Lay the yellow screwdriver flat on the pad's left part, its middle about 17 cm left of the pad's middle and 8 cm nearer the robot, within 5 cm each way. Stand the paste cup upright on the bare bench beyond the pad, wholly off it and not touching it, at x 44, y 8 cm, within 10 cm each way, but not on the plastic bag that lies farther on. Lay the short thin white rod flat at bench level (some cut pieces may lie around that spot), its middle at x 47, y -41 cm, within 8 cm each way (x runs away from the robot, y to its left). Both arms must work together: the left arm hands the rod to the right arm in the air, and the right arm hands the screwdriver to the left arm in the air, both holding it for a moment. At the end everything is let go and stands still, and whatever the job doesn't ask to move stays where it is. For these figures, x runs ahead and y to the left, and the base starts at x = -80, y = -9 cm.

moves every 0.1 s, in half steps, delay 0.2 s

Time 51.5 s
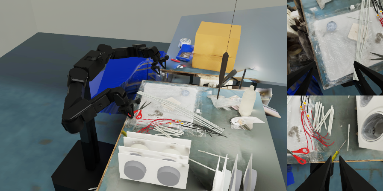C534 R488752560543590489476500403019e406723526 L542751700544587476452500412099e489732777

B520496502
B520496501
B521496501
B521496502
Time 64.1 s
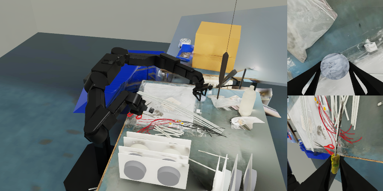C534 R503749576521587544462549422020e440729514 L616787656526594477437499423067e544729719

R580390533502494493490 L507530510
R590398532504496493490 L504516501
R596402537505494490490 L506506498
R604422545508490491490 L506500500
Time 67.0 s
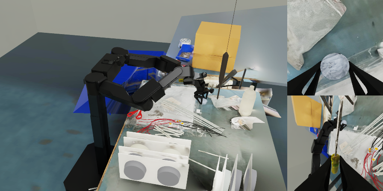C534 R576715610521569570502571430020e499706548 L618793658527594478438500422067e545731716

R502494499
R502496499
R500494500
hold
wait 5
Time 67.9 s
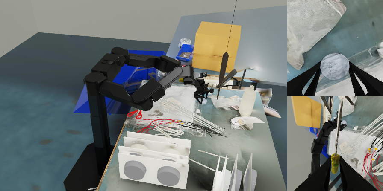C534 R577715610522569569502570429020e499706548 L618793658527594478438500422067e545731716

hold
hold
L500500500500500500520
L500500500500500500520
L500498500500500500515
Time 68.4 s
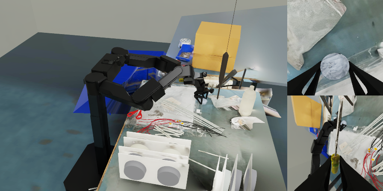C534 R577715610522569569502570429020e499706548 L618793658527594478438500422068e545731716

L499498496
L497498497
L497498497
L497496497
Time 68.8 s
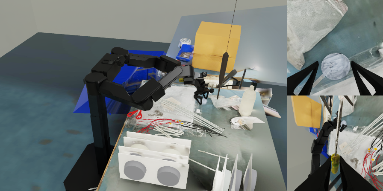C534 R577715610522569569502570429020e499706548 L618793658527594479438500422085e545731716

L497480497
L495464497
L490428493
L487392491493502498500
L467364480480500502460
L442360471469498507460
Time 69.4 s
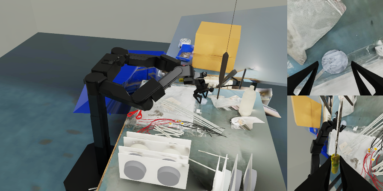C534 R577715610522569569502570429020e499706548 L616785659526595480439500421085e544728720

L420368461460500507473
L408372456457500508494
L402374455457500510500
L399376454457502508500
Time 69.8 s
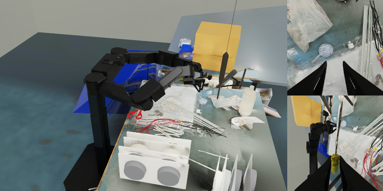C534 R577715610522569569502570429020e499706548 L604762654520589460446476419043e541724730

L398376457457502508500
L397378461457500508500
L400382464457498508500
L396386465457500510500
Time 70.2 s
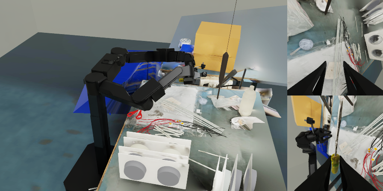C534 R577715610522569569502570429020e499706548 L588738647516575436455448428043e538724738

L395394461460500512500
L397392455459500510500
L412424425464504506500
L428458402472506504500e531562399
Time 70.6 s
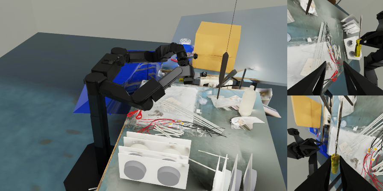C534 R577715610522569569502570429020e499706548 L572716642516555418467425443043e538728737

L452500414485508506500e525556407
L472510431492508500500
L490512463
L497512474
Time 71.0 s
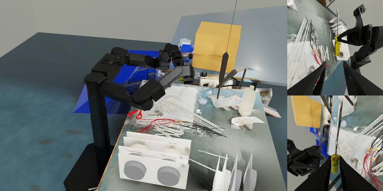C534 R577715610522569569502570429020e499706548 L563712625513544411467417454043e542735724

L493514477
L496518480
L499514490
L498512494
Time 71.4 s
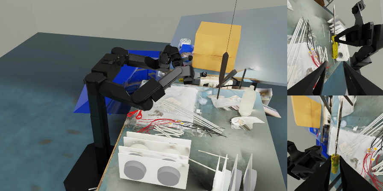C534 R577715610522569569502570429020e499706548 L563713622514543411465418455043e543737720

L497508497
L496508495
L497508497
L496508495
L496508495
L496508495
L496508495
L496508495
L497508497
L498504499
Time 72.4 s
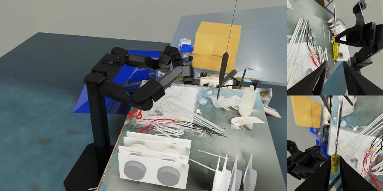C534 R577715610522569569502570429020e499706548 L563713621513543411466418455043e543737720

hold
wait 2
L499504488
L497508476499500502500
L497516461
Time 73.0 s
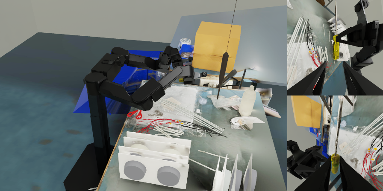C534 R577715610522569569502570429020e499706548 L563714621514543411466418455043e543738718

L501520454
L503520460
L505516467
L507512479
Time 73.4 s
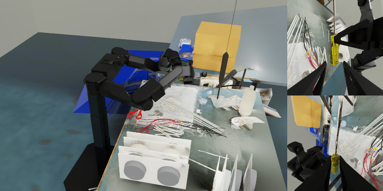C534 R577715610522569569502570429020e499706548 L563717613513543411467417455043e544739713

L506510486
L505506490
L504504493
L505502496
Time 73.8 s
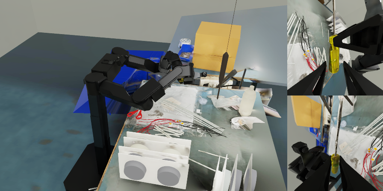C534 R577715610522569569502570429020e499706548 L563719609513543411467417455043e544740710

L504502499
hold
hold
L504500499501498502467
L502500499501498502467
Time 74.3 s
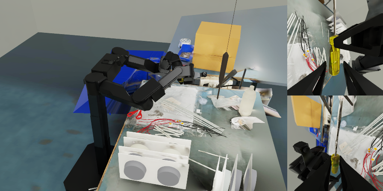C534 R577715610522569569502570429020e499706548 L563719609512543411467417455043e544740710

L502498499500500500480
L499496498500500500488
L502498499500500500488
L502496499500500500488
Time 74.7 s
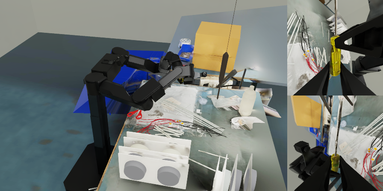C534 R577715610522569569502570429020e499706548 L564720609513544411468417455022e544741709

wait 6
R500500500502500499521
R500500500502500499521
R500500500500500500516
L496496499
L496496499
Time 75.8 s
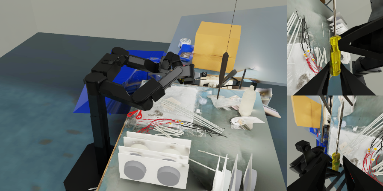C534 R577715610522569569502570429039e499706548 L564720609513544411468417454022e544741709

L496494499
L496494501
R495492491 L496496501
R493484481 L496496501
R488470460503498497500 L494488514
R486456437505498494500 L494482529
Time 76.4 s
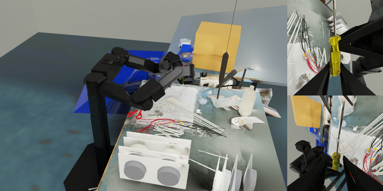C534 R576715610521569569502570429039e498705547 L564720609513544411469417454022e544740710

R492484438511498488493 L484484561505504494490
R501514452518494482493 L478486590509504493490
R500542471516492489495 L469508611519506488490
R500552485512494497500 L456534613527512486490
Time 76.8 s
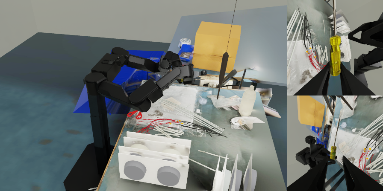C534 R575709601525563573514573433032e494707543 L562722617511549413469419450022e542739717

R497526497509494495500 L448554615533514484490
R496512495509496495500 L448560615533514486490
R497508490507498496500 L448562615533516486490
R497514490 L450562614534514488490e441476605
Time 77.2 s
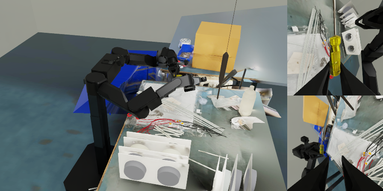C534 R575717600523559577519575437032e493714540 L556729637509562422460431440022e538734736

R498508492 L452564616536512488490e433474600
R496502495 L447568613534514488490
R496500495 L450574616537512489490
R496500495 L448572617535512492490
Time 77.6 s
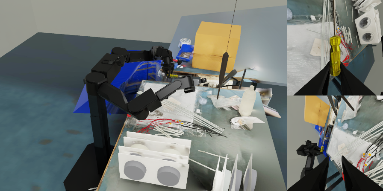C534 R575718599524558578520576438032e493716540 L547743661508580440447453430022e524728758

R496500495 L448570615535512492490
R496500495 L446572617537512491490e401454576
R498502494 L444570616535512492490e399450567
L446566617535512492490
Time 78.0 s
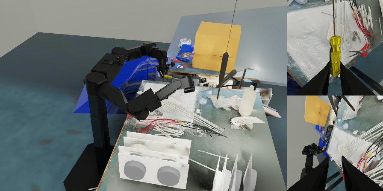C534 R575718599524557578520576438032e492716539 L539757684509591460438474426022e507722774

L451572604531510493490
L449592596530508497490
L454594565521508502490
L464590542512504505490
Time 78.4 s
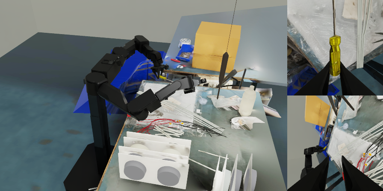C534 R575718599524557579520576439032e492717539 L533771705516597481431497428022e492716783

L476572517506502505490
L484556509504500505490
L495536506
L497528503
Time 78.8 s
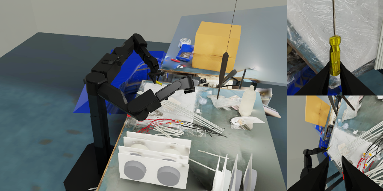C534 R575718599523557579520576439032e492717539 L528786710516598485430501429022e489714784

L497518503
L499514502
L498508501
L497506503
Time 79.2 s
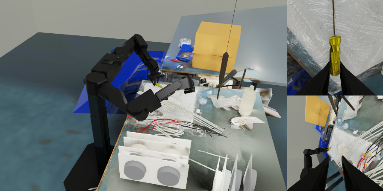C534 R575718599523557579520577439032e492717539 L528790710515598485430500429022e491716784

L496502501
L497502503
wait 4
L499500502501500502519
L499500502500500500519
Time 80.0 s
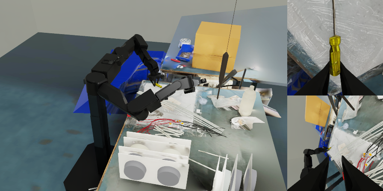C534 R575718599523557579520577439032e492717539 L528790711515598485430500429022e491716784

L501500502500498500515
hold
hold
hold
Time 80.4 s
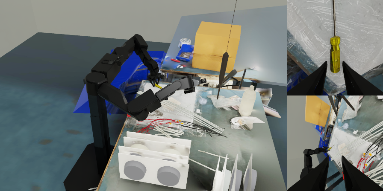C534 R575718599523557579520577439032e492717539 L528790711515598485430500429039e491716784

hold
L498482501
L498466501
L505434488499504498500
L517402480498508494500
L547410441500528492482
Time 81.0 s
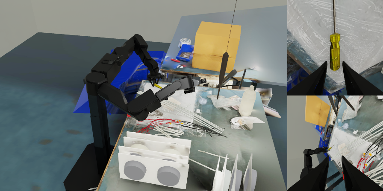C534 R575718599523557579520577439032e492717539 L527787712510599489430499428039e492717783

L572436411504546493482
L597466381502554493491
L607476391504550493500
L606482398505548495500
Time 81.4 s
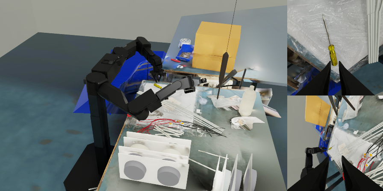C534 R575718600523557579520577439032e493717540 L536776698508599490413502451020e503721776

L606484398507546496500
L603488399510546497500e606466383
L603486401512546499500
L601488401510546499500
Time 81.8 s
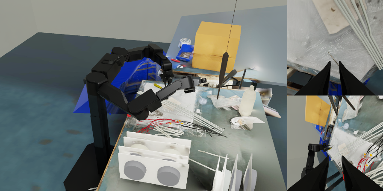C534 R575718600523557579520577439032e493717540 L554775678507599493401506489021e526725756

L600490397509544502500
L601488399511544501500e561446346
L603482401510544499500e549438333
L594494420510534497500
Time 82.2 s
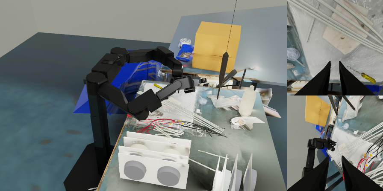C534 R575718600523557579520577439032e493717540 L568775660504600497403505524021e539720733

L579514434508522498500
L553532467506510498500
L529540484502500501500e502498448
L509534493e499490475
